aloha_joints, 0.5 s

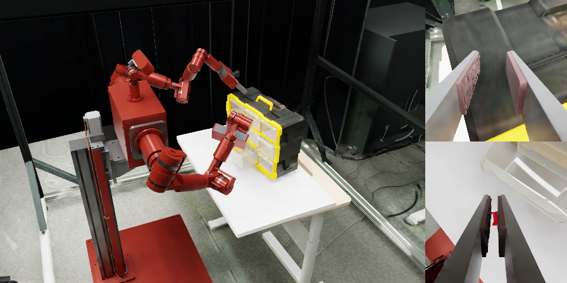R joints 151 -108 -103 -74 25 115 -9, 413 -10 128, 16 43 -89, 74 -65 -18, 6. L joints -153 -98 137 -101 -15 114 -47, 571 176 328, 69 -11 -71, -15 -99 1, 24. Camera -252 -1455 1263, 31 77 -56, 93 -37 0
[-2.678, -1.703, 2.385, -1.757, -0.258, 1.993, -0.827, 0.26, 2.635, -1.882, -1.801, -1.290, 0.442, 2.003, -0.153, 0.06]

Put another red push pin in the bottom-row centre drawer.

[-2.692, -1.708, 2.375, -1.741, -0.267, 1.991, -0.823, 0.25, 2.676, -1.863, -1.793, -1.069, 0.372, 1.767, 0.132, 0.01]
